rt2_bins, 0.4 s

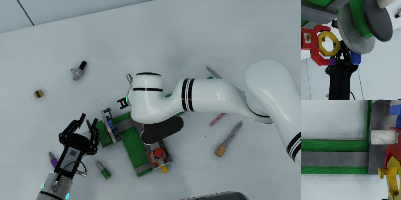R 392 20 94, 27 4 -96, -16 99 0, 16. L 327 138 224, 81 -55 -20, 58 80 14, 23. Camera 112 49 1063, 26 -7 -96, -26 -97 0

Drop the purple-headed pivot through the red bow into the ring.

0 125 128 137 128 128 127 132 122 141 113 180 136 109 144
